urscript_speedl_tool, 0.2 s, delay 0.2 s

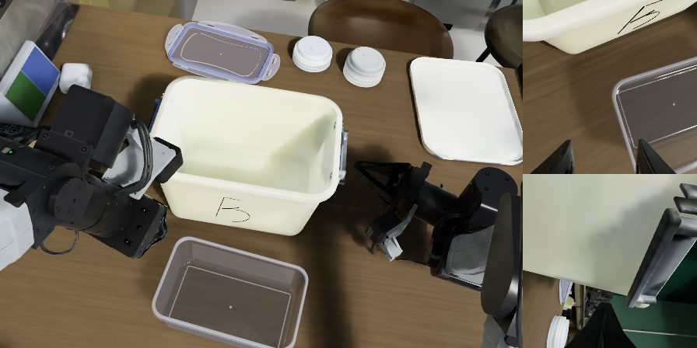R 210 618 446, -86 0 51, -8 -99 -13, 0. L -100 563 305, 30 89 33, 85 -10 -51, 40. Camera 719, 7 82 57, 100 -8 0

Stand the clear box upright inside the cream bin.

speedl(in_tool([0.000, 0.000, 0.000, 0.00, 0.00, 0.00]), a=5) # right
rq_move(255) # right
speedl(in_tool([-0.035, 0.069, 0.075, 0.06, -0.02, -0.04]), a=5) # left
rq_move(146) # left
